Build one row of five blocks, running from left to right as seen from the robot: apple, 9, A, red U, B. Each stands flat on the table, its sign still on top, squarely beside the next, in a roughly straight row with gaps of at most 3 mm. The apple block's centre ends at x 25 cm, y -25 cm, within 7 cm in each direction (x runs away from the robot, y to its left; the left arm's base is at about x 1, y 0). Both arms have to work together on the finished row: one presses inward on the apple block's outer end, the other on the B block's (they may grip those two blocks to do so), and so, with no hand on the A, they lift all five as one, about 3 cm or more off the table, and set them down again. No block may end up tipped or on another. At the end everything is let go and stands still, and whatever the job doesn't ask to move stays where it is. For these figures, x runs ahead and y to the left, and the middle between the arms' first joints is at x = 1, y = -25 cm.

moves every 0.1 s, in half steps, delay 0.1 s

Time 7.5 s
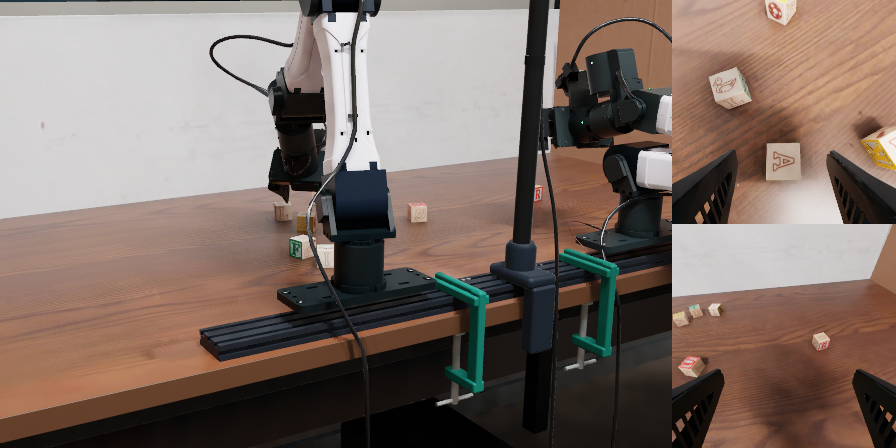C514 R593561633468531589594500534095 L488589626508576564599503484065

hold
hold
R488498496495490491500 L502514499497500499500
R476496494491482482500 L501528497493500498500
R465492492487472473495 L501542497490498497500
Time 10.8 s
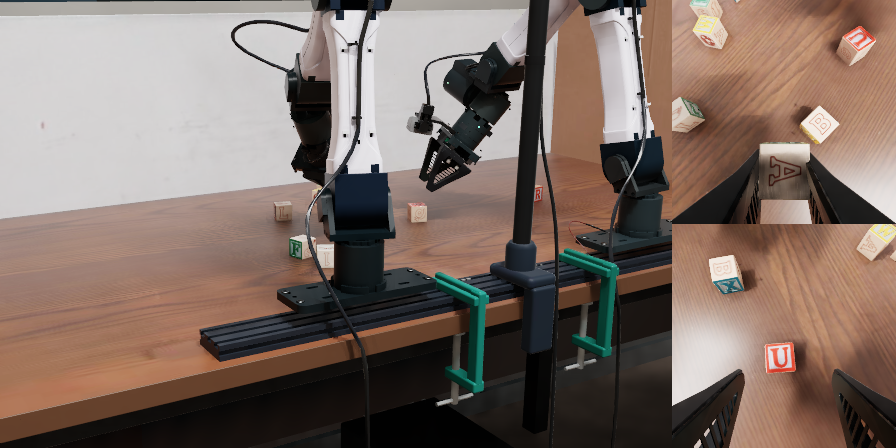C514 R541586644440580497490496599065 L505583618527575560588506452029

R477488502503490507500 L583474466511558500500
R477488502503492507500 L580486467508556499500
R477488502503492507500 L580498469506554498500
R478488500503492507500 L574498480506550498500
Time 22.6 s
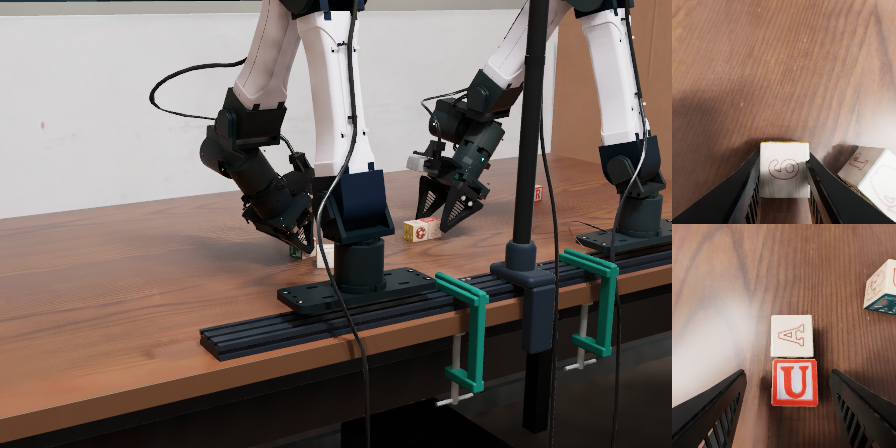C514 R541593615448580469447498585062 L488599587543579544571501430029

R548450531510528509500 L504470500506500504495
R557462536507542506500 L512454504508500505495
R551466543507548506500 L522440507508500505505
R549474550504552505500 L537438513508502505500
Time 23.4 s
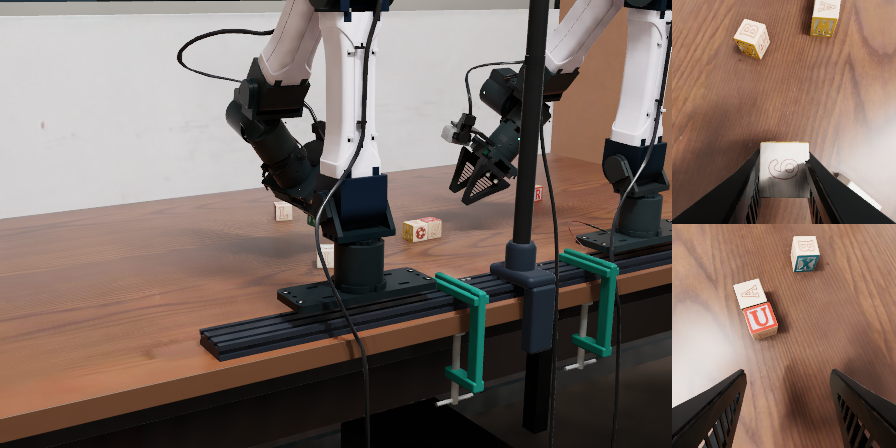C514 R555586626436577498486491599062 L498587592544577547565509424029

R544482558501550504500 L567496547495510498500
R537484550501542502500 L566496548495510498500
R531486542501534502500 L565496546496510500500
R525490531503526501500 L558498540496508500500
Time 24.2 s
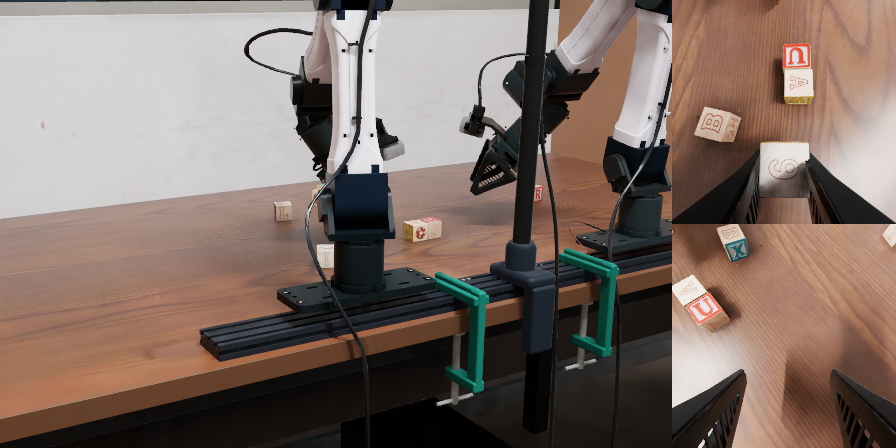C514 R561585635437576515514492599062 L519589604552577537551506414029

R511490511504506500500 L521510509497502499500
R508490510504504500500 L521510509497502497500
R508490510504504500500 L518510508
R507492508 L516510507497502497500
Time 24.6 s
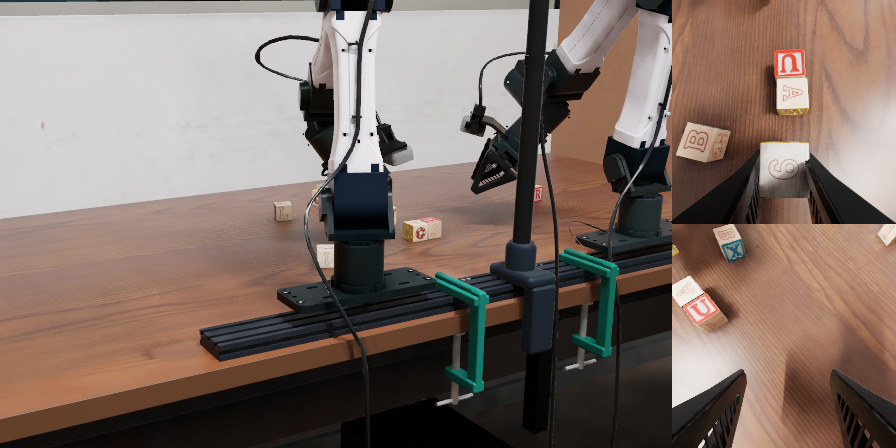C514 R562584636437575517516491598062 L521591604553577534550504413029

R506496504 L512508508497502497500
L512508508
L511508506497500497500
L513508506
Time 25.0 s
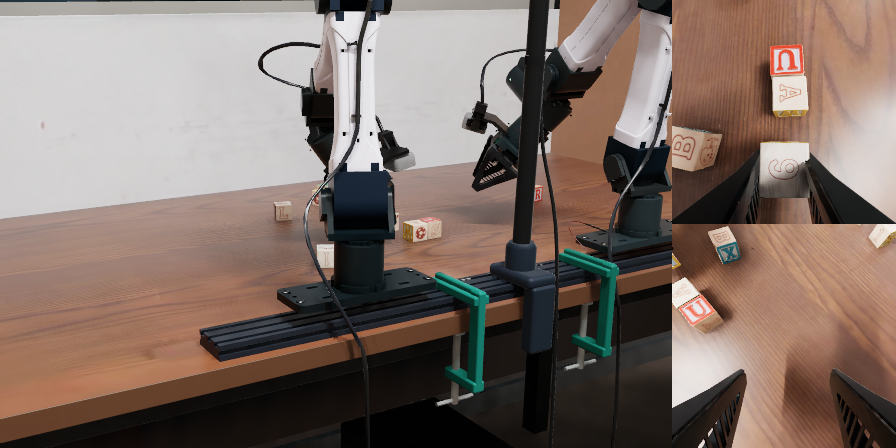C514 R562583636437575518516490598062 L522594605554578532549502413029

L509504507
L508500505497500499500
L507498506
L505498509
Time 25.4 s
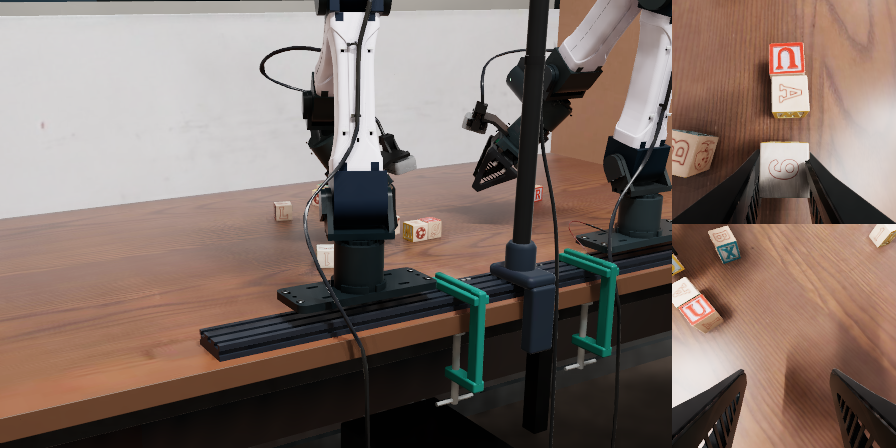C514 R562583636437575518516490598062 L522594606554578532549502413029

L506500504500500500500
L505500502
L507500502
L506500504
L506500504
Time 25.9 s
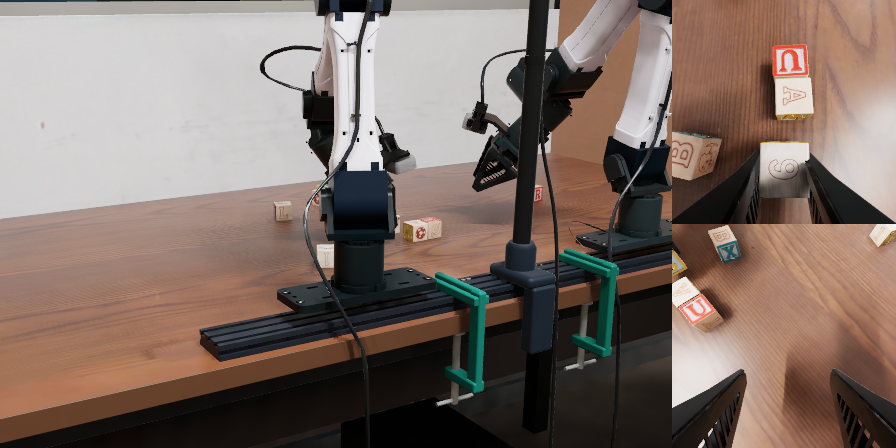C514 R562583636437575518517490598062 L522594606554578532549502413029

L504498505
L502498506
L502498506
L501498504
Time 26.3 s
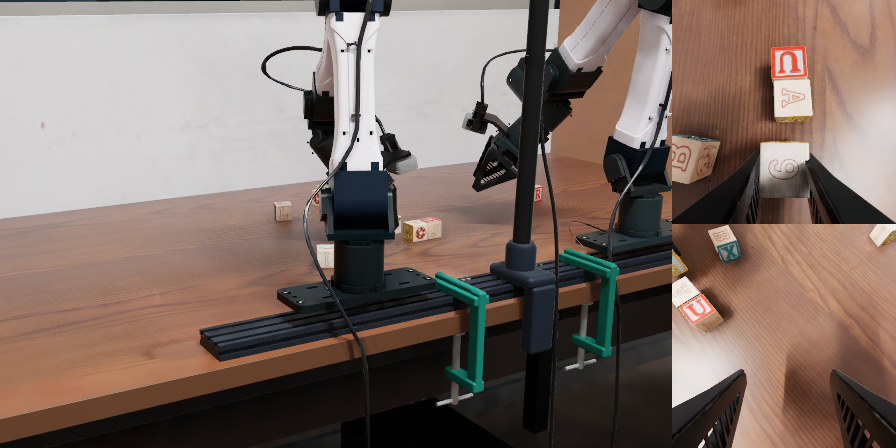C514 R562583636437575518516490598062 L522594606554578532549501413029

hold
hold
hold
hold
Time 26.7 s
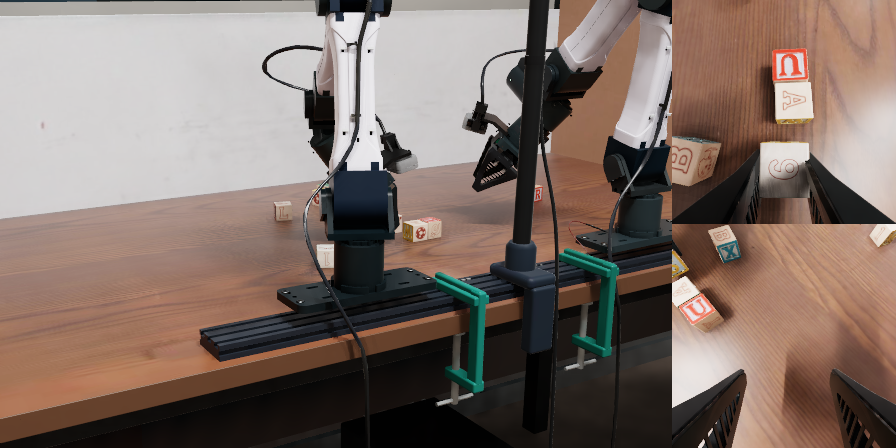C514 R562583636437575518516490598062 L523594607554578532549502413029

L504506500
L508510499498498501500
L516516496496498500500
L517522494491498499500
L516524492490498497500
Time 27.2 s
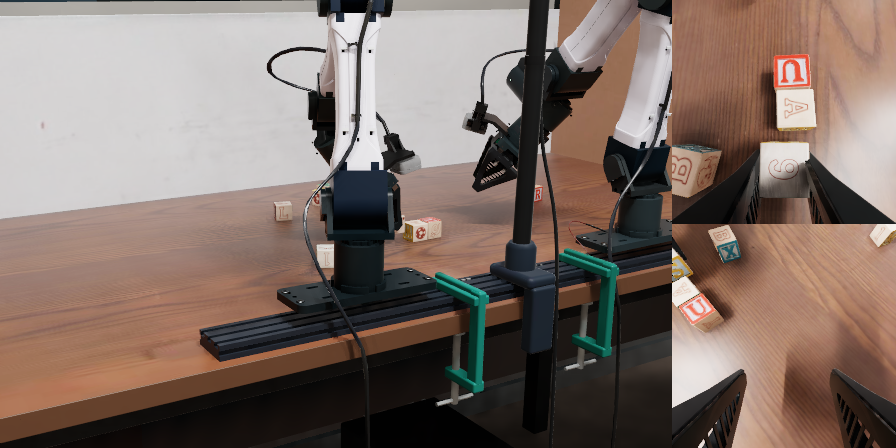C514 R562583636437575518516490598062 L525595607554578532549501413029

L514522492493498498500
L507514495
L503510492
L501510491
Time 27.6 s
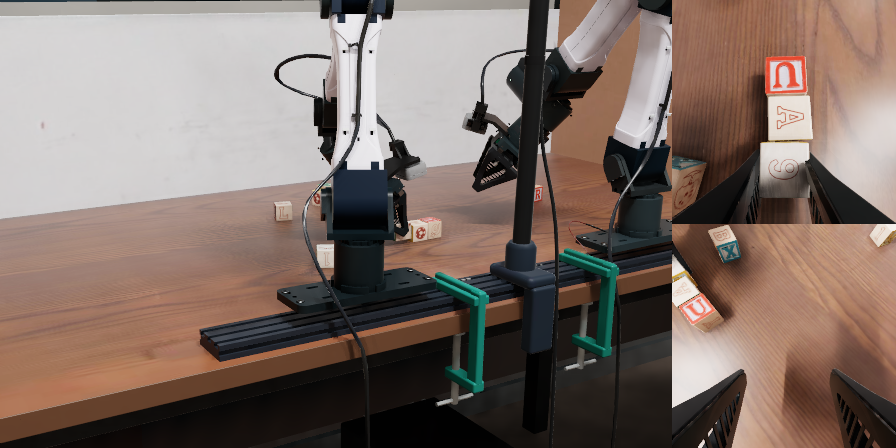C514 R562583636437575518516490598062 L527597608554578531550500413029

L501510491
R500504500 L501510491
R500506500499500498500 L501510491496498501500
R486510492497496497500 L501510491496498501533
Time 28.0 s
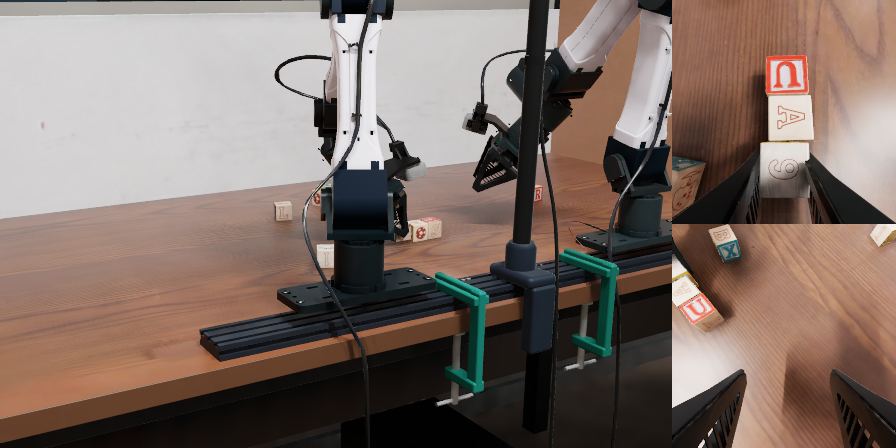C514 R562584636437576518516490598062 L527598608554578531550500413029

R472510489497492497500 L500508489496500500533
R454504492497488499500 L500506489496500500518
R439492498501488502500 L499502492
R420482505503486503500 L499486492500500500500
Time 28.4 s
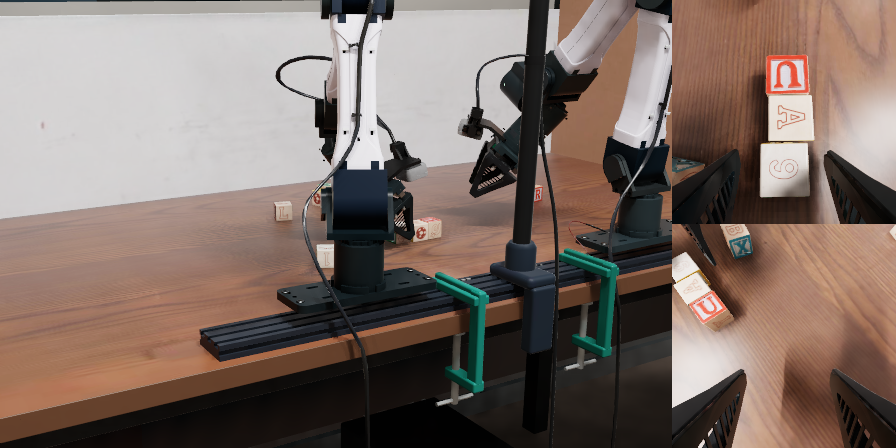C514 R557585633437577512509492599062 L527598608554579530550499413061

R410478507504484505500 L497472493503500501500
R409488497499482503500 L492456490507500502500
R412496489496480500500 L487442488511500502500
R411496485497478499500 L474438476515488501500
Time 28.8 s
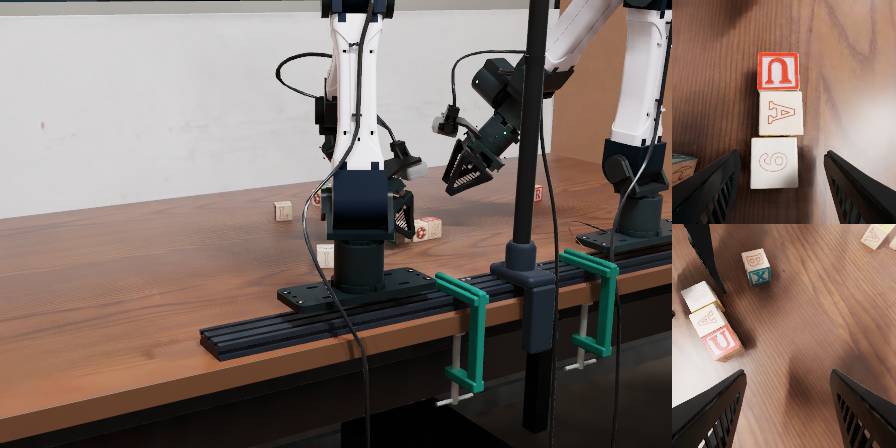C514 R546584631436577505499492600062 L527595605554579530550498414061

R408496484498476501500 L460442462515476501500
R407496482500474500500 L449454456513462499500
R407498480498472501500 L446460459513454499500
R410496477501470502500 L448474460508450499500
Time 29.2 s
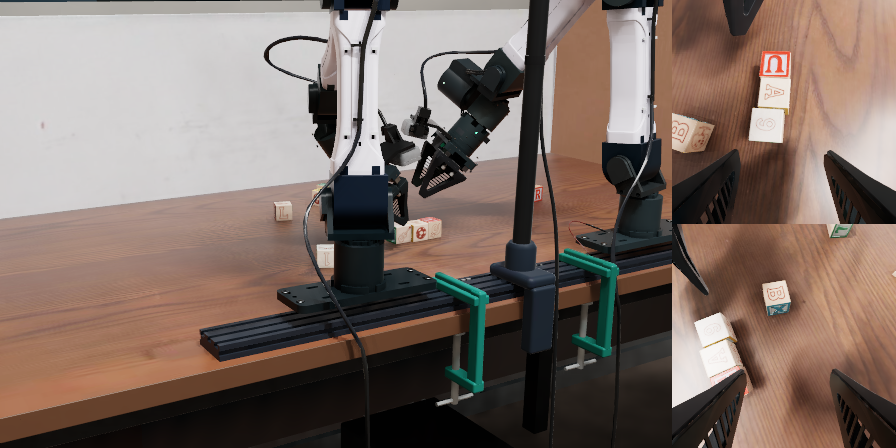C514 R531585628438578494483494598062 L520588597547576545564506423061

R412494476501470504500 L447484458506448498500
R418494476500474504500 L446488461505446496500
R423496478500476504500 L446490461503446497500
R433500481497480503500 L447490463503446497500
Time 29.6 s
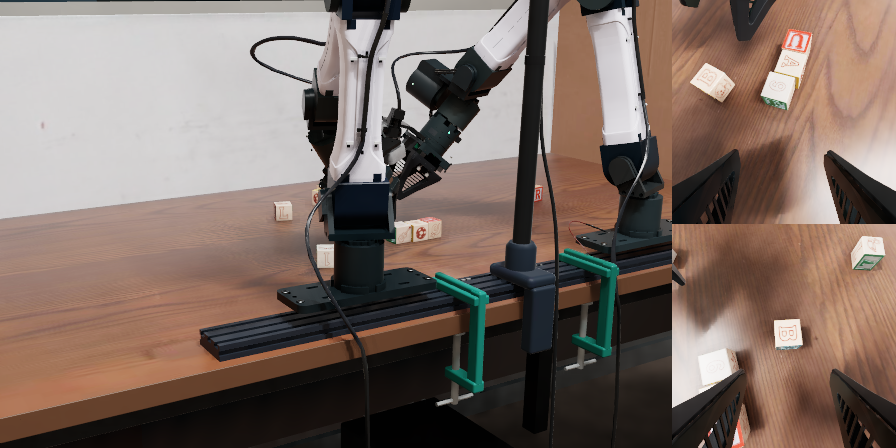C514 R522585625438578488473494596062 L515587591537574556579507439061

R439502485497484503500 L447492463503446497500
R452512486496488500500 L446494461503444497500
R465522486495490498500 L445496457501444497500
R472524494494496496500 L444496460501446497500
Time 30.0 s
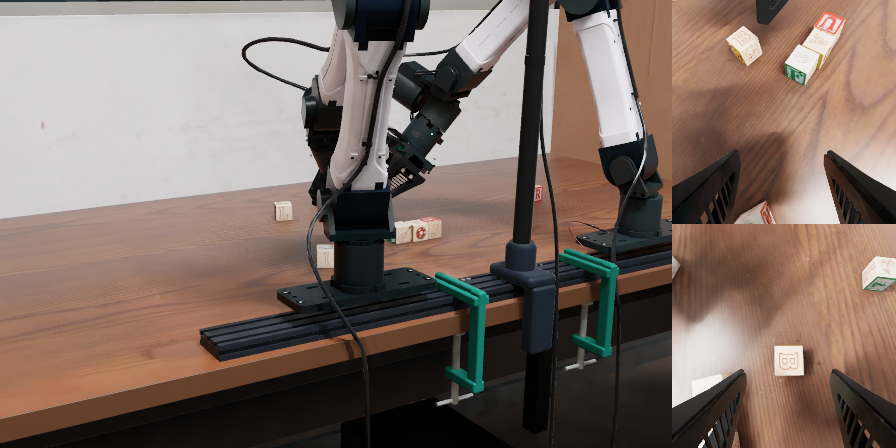C514 R516587624440578483468496595062 L509586584522573565592506461061

R472518500497500497500 L444498460501446497500
R473508502 L458500473501462497500
R475504501 L461498476502466499500
R477506500 L463498476500468500500
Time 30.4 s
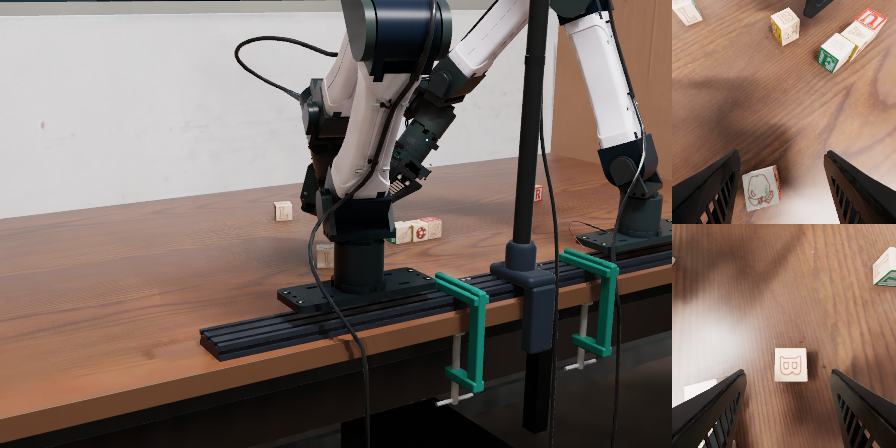C514 R516589624442579482468497595062 L503586578509572569598505483061

R479506502 L469496480500474500500
R478506500 L466494485503476501500
R477502500 L467496487503476501500
R477502500 L473496487503480501500
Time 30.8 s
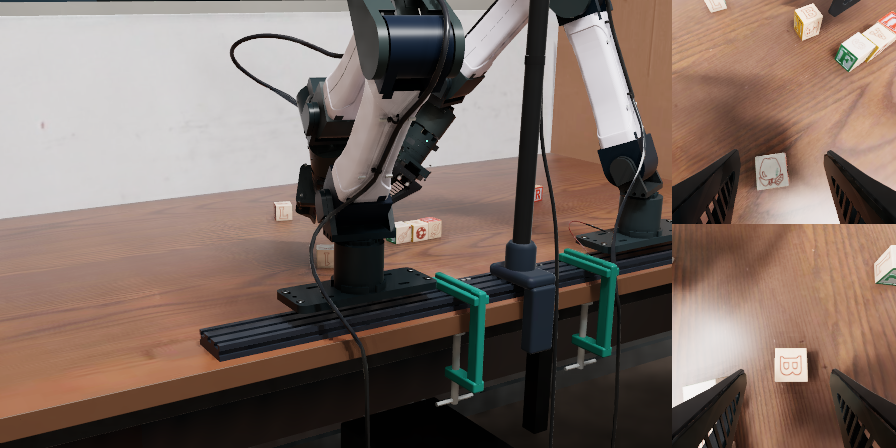C514 R516589624442579482468498595062 L500585577503571570600504492061

R477502500 L479504489498486501500
R476502499 L482512492496488501500
R482502498 L484514493496492501500
R487500501 L487514494496494501500
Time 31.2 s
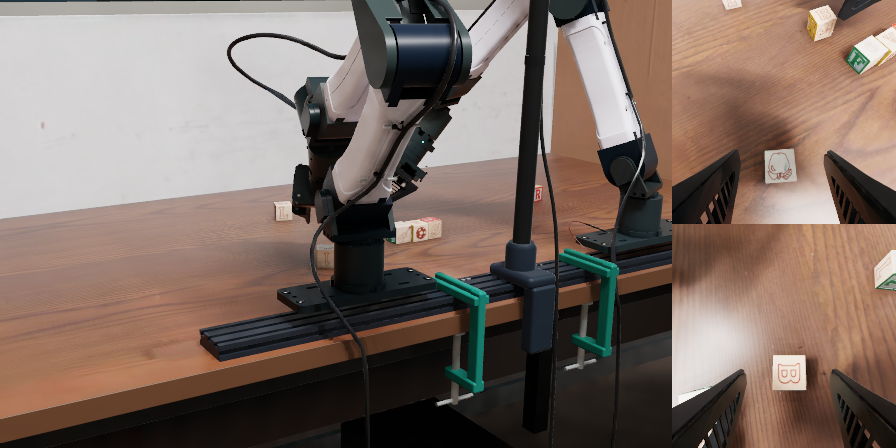C514 R513590623442579482467498594062 L498586576500571570600504496061

R493498503 L488514496496494501500
R496498501501500502500 L490508497
L490506497499498503500
L491502499
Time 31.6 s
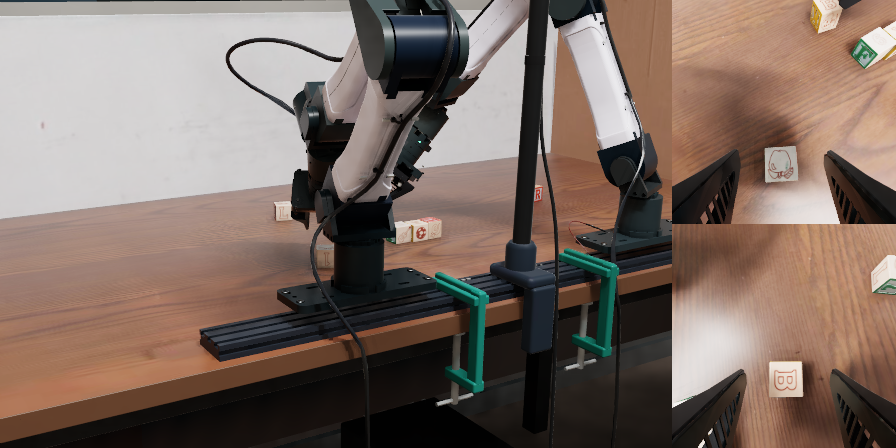C514 R512589624441579482468497595062 L498587576500573569600503497061

L493502498
L493500498
L491500499
L493500498
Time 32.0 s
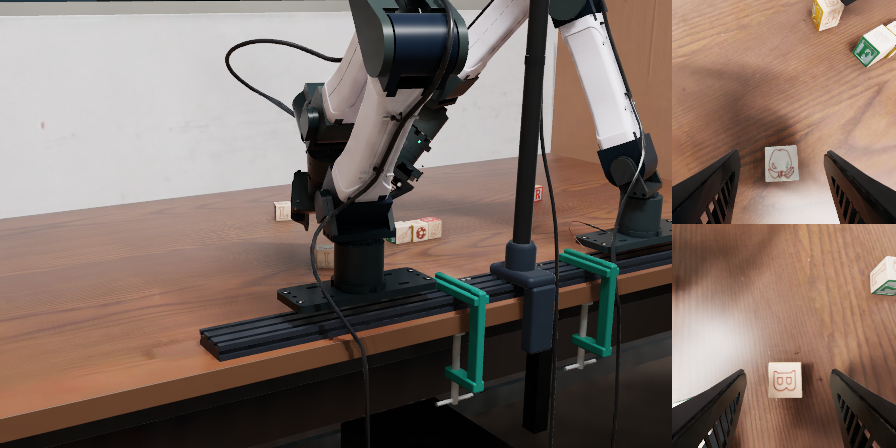C514 R512589624441579482468497595062 L498588576500573568600503497061

L496500500
hold
hold
hold
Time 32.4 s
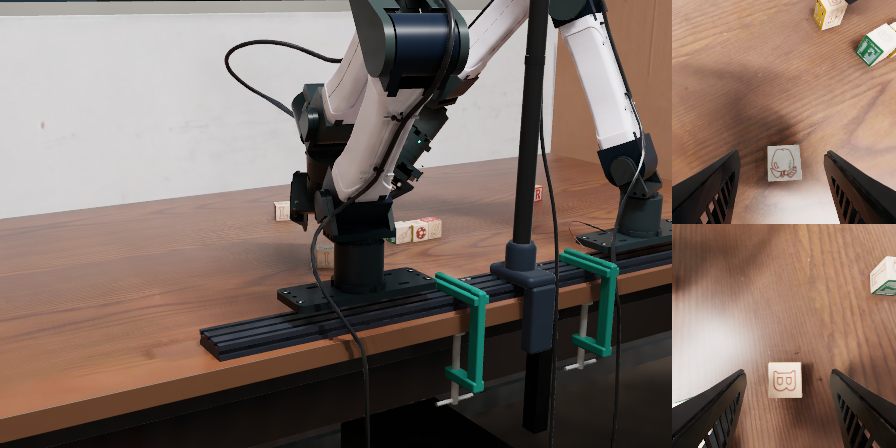C514 R512589624441579482468497595062 L497588576499573568600504498061

hold
R501510497 L500508500499496498500
R501518497497498499500 L501518502497492497500
R504534494496498495500 L494522507492484495500
R508546493495496493500 L488526509484478491500
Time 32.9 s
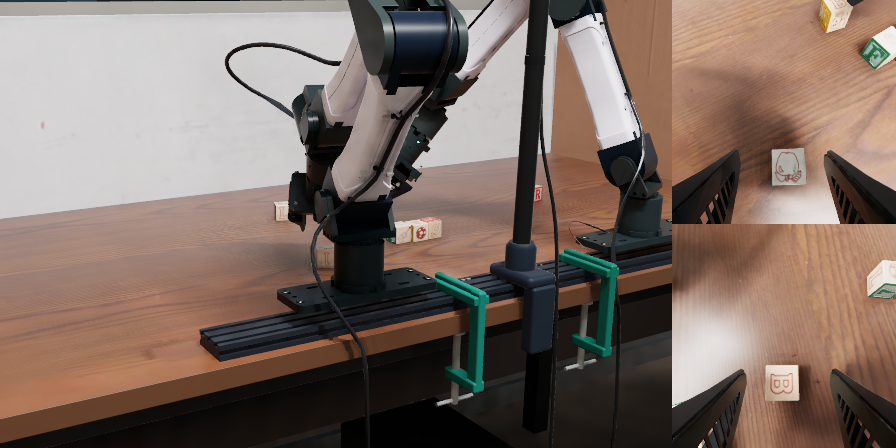C514 R512591624441579483468497595062 L496589576496573568600504501061

R506546493495498493500 L496536501482488492500
R506544493493498494500 L505536502486498492500
R506538493493498494500 L507524508494504496500
R506532493496498495500 L509518507494504496500
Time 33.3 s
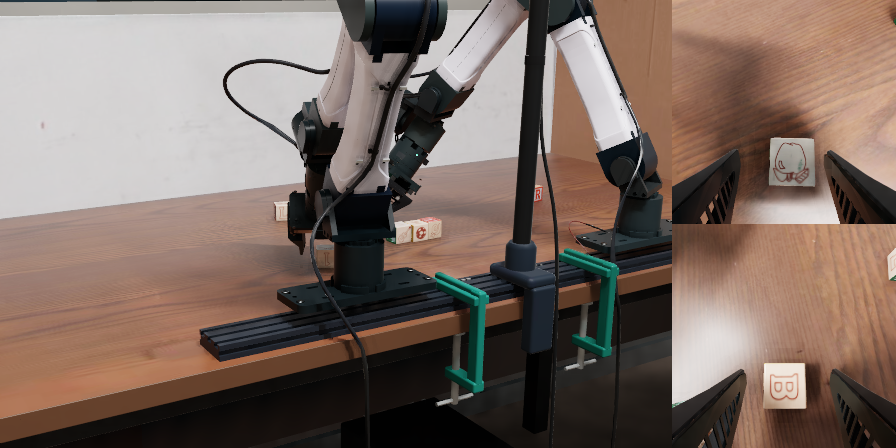C514 R513598624444580480468500595062 L496598575496581559600501505061

R503520497497498499495 L508512503497502497495
R501510497498498501495 L508506503499502496495
R502510495497498499490 L506500504501500497490
R504510494497498499490 L507502502499500498490
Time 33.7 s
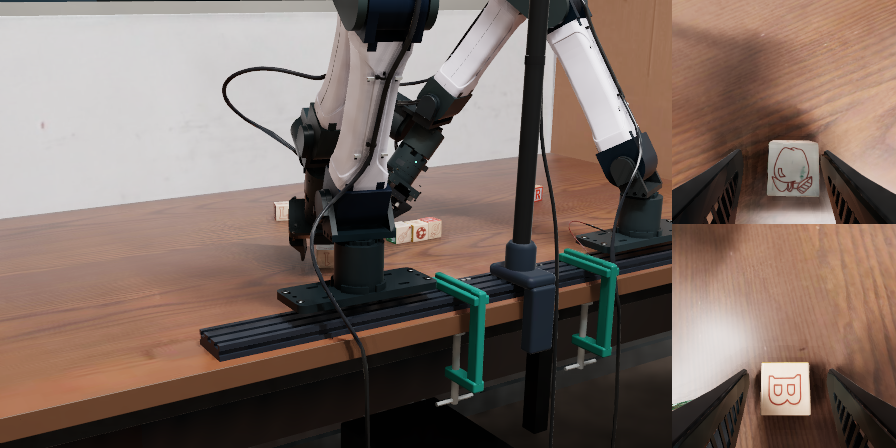C514 R512599624444580480468500595051 L496599575497581558600501505051

R502510495499498498490 L507502502499500498490
R502508495500496500490 L508502499499500496490
R503508497499498498490 L508502499499500496490
R505510496497498499490 L506502500499500496490
